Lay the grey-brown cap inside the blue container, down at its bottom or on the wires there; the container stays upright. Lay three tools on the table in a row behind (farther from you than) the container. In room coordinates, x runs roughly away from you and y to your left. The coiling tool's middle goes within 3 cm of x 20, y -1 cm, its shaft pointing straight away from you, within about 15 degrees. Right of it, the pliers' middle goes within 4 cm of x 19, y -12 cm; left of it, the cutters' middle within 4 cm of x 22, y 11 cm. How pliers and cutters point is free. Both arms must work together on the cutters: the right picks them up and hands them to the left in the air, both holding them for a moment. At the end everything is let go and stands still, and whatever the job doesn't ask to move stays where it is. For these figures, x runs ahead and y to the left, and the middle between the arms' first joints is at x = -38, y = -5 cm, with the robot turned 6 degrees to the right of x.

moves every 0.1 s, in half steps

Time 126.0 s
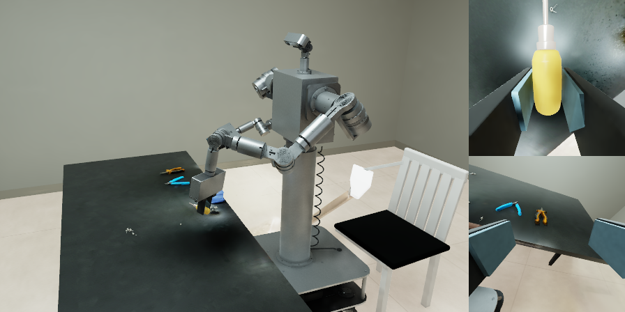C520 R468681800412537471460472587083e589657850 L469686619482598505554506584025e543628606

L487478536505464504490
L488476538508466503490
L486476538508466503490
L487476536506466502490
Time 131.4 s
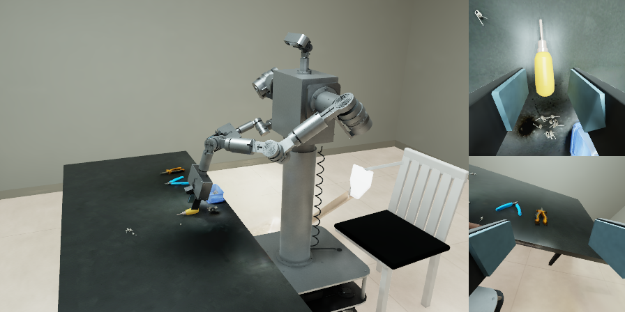C520 R468681800412537471460472587083e589657850 L455700660470595508463480591043e537633633

L520456499529492515500
L529464491533492516500
L528462493534492518500
L528462493533492516500
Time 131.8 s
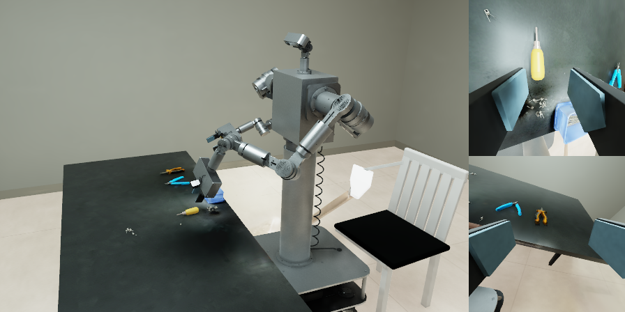C520 R468681800412537471460472587083e589657850 L460691660457586528462455581043e548645618

L527460495533492516500
L527458495533492516500
L528462493533492516500
L527460495533490516500
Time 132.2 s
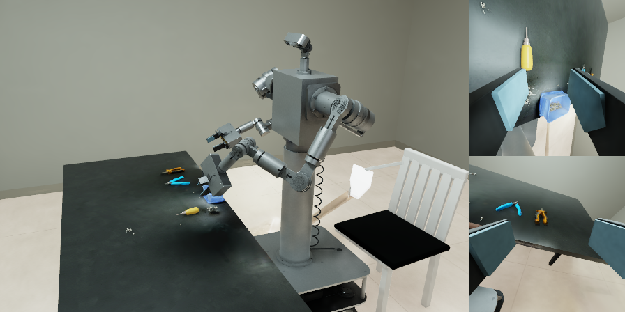C520 R468681800412537471460472587083e589657850 L466682659445571545465432564043e562655611

L527460495533490516500
L527458495533492516500e565534479
L528460493533492516500e566532483
L528460493533492516500
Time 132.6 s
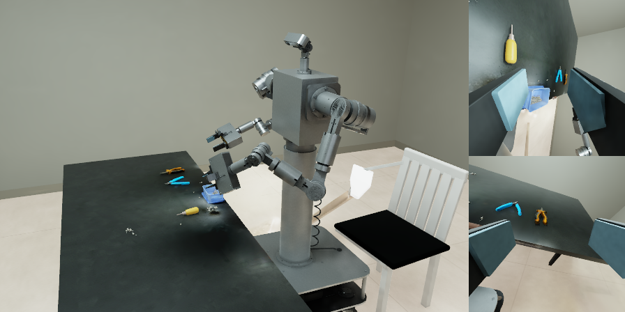C520 R468681800412537471460472587083e589657850 L471672658434550556471414542043e575663608

L530460494533492516500
L528460493533492516500
L527460495533492514500
L527460495533492516500
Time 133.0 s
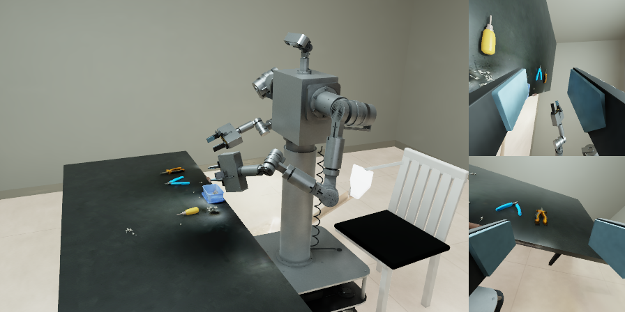C520 R468681800412537471460472587083e589657850 L477663657426526562480404518043e589669609

L528460493533492516500
L528460493533492514500
L528458493533490516500
L528458493533490516500
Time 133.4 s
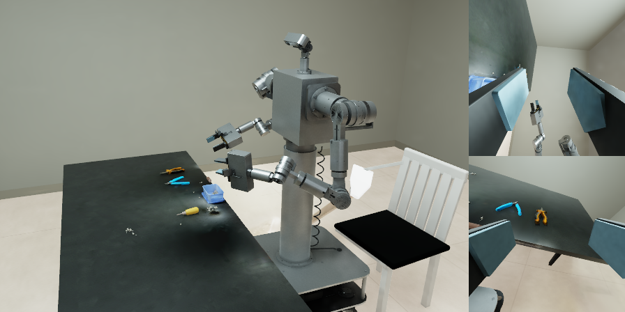C520 R468681800412537471460472587083e589657850 L483653655420501560492401492043e600673614

L527462495533492516500
L527460495534492517500
L528458493533492514500
L517476495519496507500
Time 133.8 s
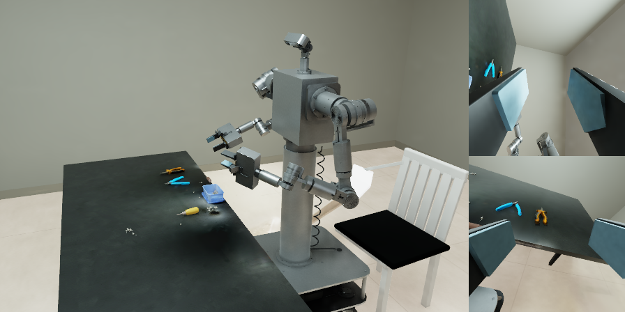C520 R468681800412537471460472587083e588658850 L489645654418479554504405469043e609675620

L503496499
hold
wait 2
R467476484
R436456466
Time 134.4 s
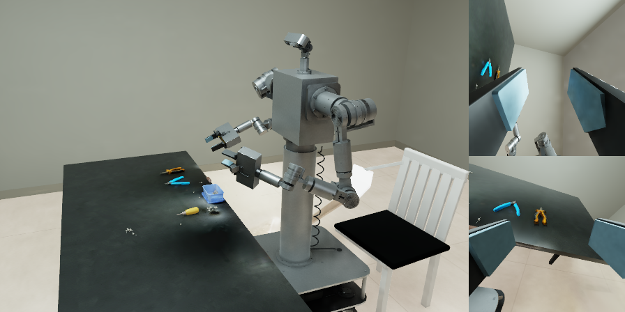C520 R464679798412539472460473588083e581660852 L489644654418478553505405468043e609676621

R422440457
R423440460e339536523
R456462476e398512525
R486484493
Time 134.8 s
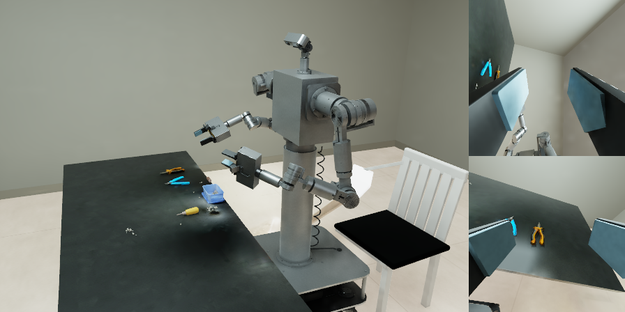C520 R452670792412537471460472587083e557667855 L489644654418478553505405468043e609676621

hold
hold
hold
R494508498501500498500e494502498
R481530489499500491500e474508489
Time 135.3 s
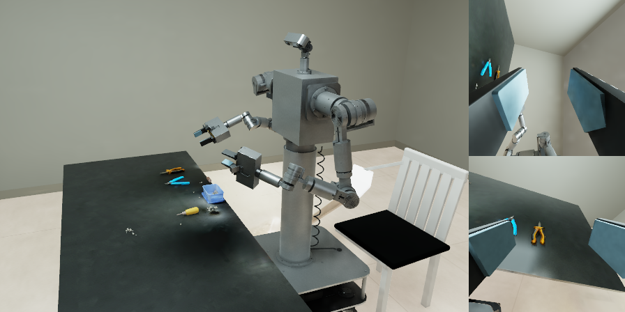C520 R451672791412539471459473587083e555668854 L489644654418478553505405468043e609676621

R464556476499500485500e450516480
R447572470499500478500e428518470
R432582465499502472500e408516461
R424576464498504470500e395510456
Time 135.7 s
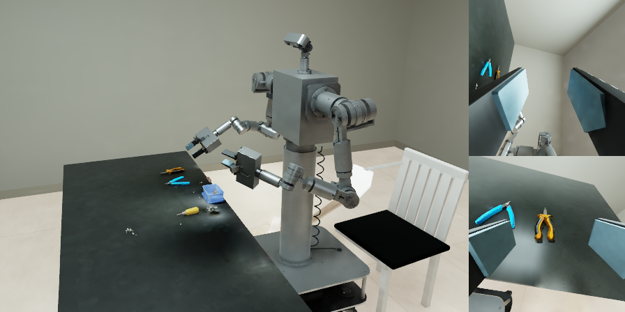C520 R440689785421555472456482588083e539670848 L489644654418478553505405468043e609676621

R424566464498504470500e393500455
R427552467497504471500e395490456
R434536470495504473500e404484459
R444520478496504475500e417480464
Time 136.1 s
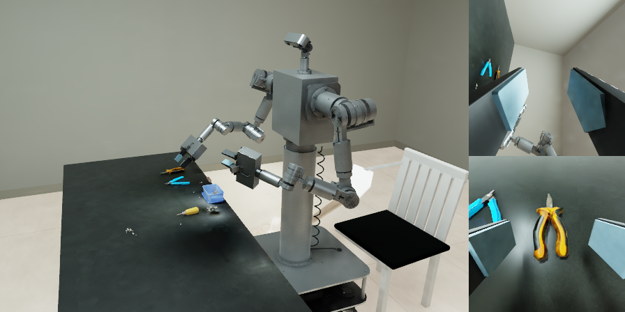C520 R426700778435571472456495589083e519669839 L489644654418478553505405468043e609676621

R457508483498504482500e435480473
R472500488497502490500e461486484
R489500494e487494495
hold
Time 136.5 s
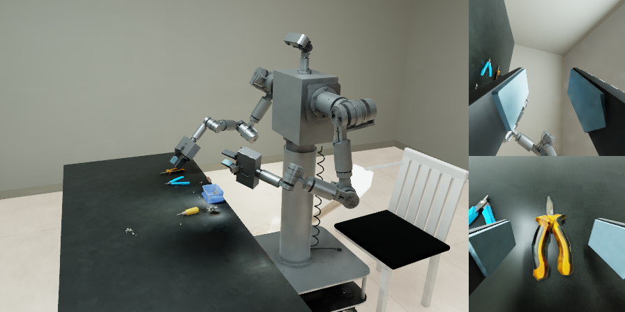C520 R421701776439574472456499590083e511666836 L489644654418478553505405468043e609676621

hold
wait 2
R500506500
R500510500
R500510500502498501500e489488524
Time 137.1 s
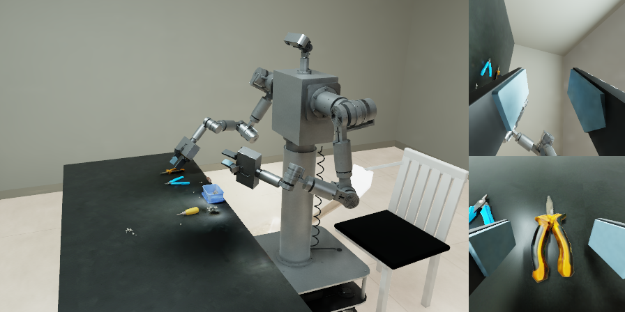C520 R421702775440574471456499590083e511666836 L489644654418478553505405468043e609676621

R500512500e485484529
R498510506
R499510502
R500508500
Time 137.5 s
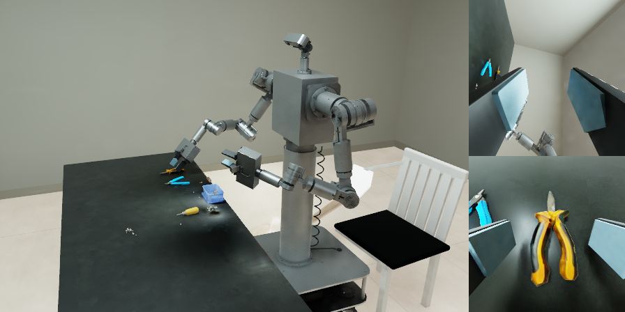C520 R421704775440574471455498589083e510664839 L489644654418478553505405468043e609676621

R500508500e493490514
R500508500e489488517
R499506504
R500506500500498500500
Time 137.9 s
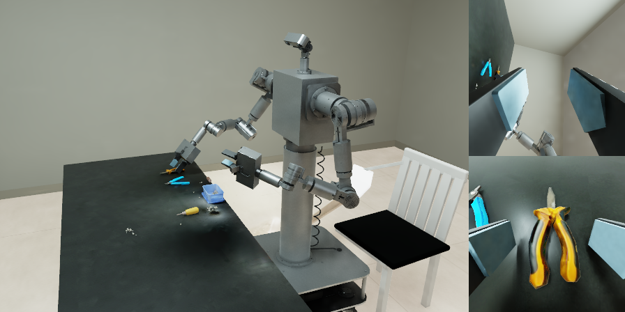C520 R421706775440574471455498589083e509663841 L489644654418478553505405468043e609676621

R500506500
R499506502
hold
R500504500
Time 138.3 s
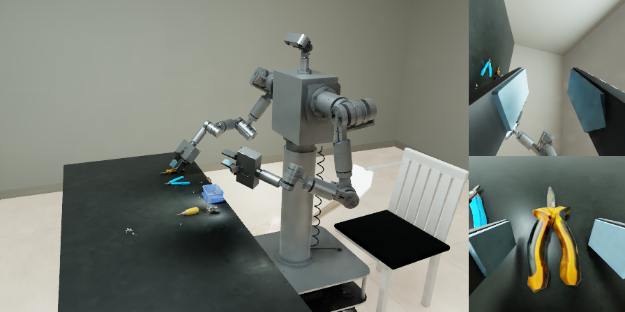C520 R421706775440574471455499589083e509663842 L489644654418478553505405468043e609676621

R500504500
R502504501e495494509
R502506501e495494509
R499506502
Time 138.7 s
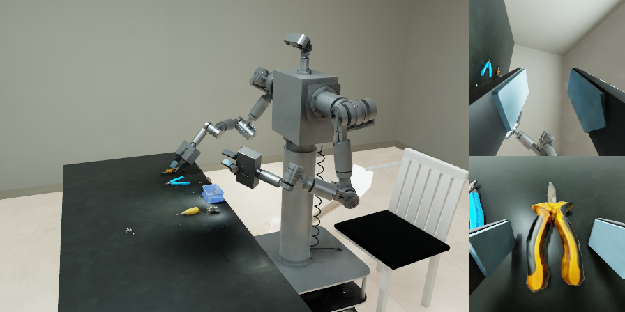C520 R421708776440574471455498589083e509663843 L489644654418478553505405468043e609676621

R501504498
R500504500
R500504500
hold
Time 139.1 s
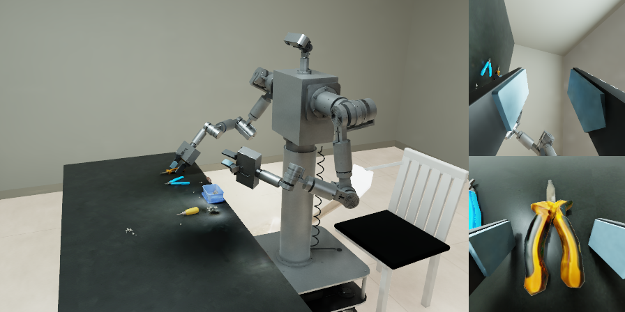C520 R421708776440574471455498589083e509663843 L489644654418478553505405468043e609676621

hold
hold
hold
R500500500500500500460
R500500500500500500460
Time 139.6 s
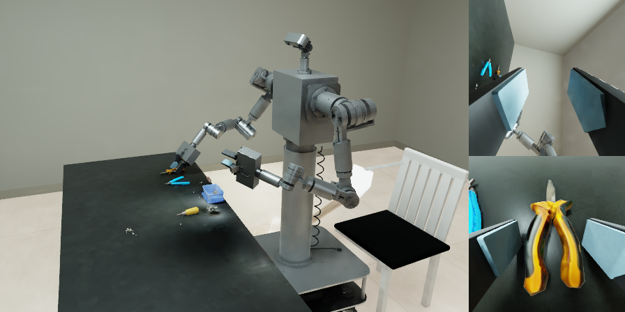C520 R421709776440574471455498589062e509663843 L489644654418478553505405468043e609676621

R500500500500500500460
R500500500500500500460
R500500500500500500460
R500500500500500500460
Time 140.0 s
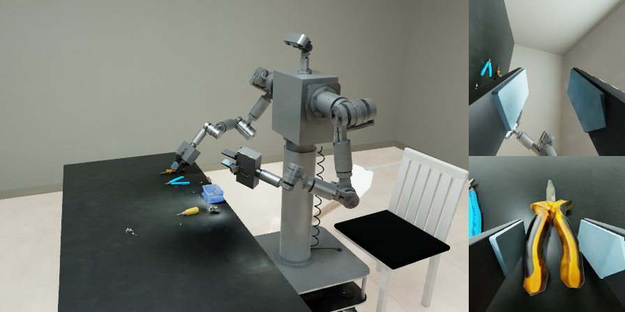C520 R421709776440574471455498589056e508662843 L489644654418478553505405468043e609676621

R500480500
R500460500
R508446460500484500490
R518442419498468499490
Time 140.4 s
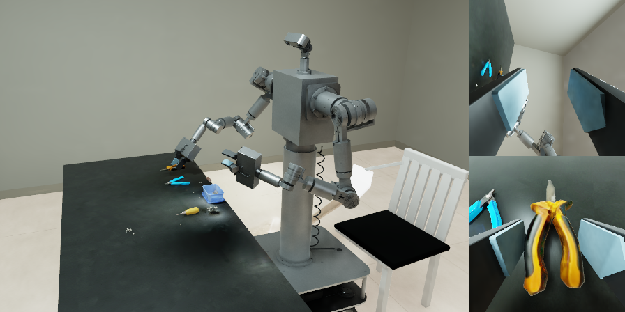C520 R423701770443575466448499585056e504660842 L489644654418478553505405468043e609676621

R520438407497462501490
R520438409499462502490e438452490
R520438409500464500490e430442488
R518436413500464500490
